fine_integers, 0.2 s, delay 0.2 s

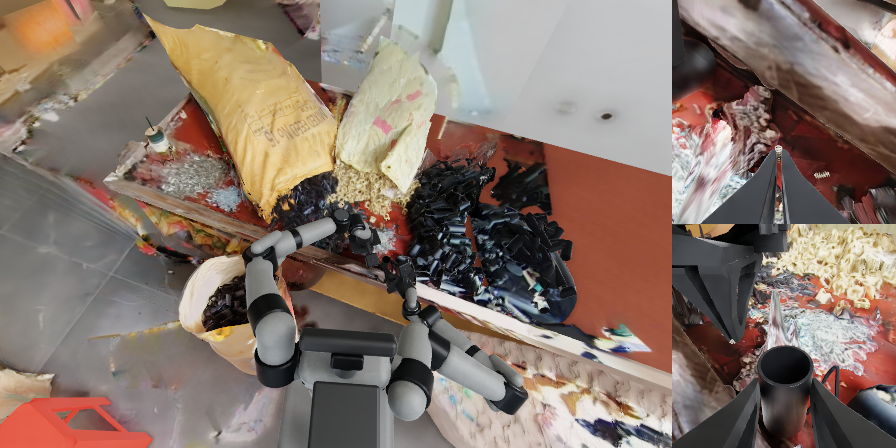R 396 -138 43, 84 50 -20, 51 -86 0, 31. L 440 -57 35, -7 -11 -99, -32 94 -8, 3. Camera -163 20 1174, 53 3 -85, 7 -100 1
39628,-13831,4259,-21193,-5862,-17371,3105,44035,-5696,3491,4893,-30171,1441,292

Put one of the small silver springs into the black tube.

39642,-13837,4268,-21202,-5878,-17369,2506,43031,-7700,6991,12357,-26804,1062,0
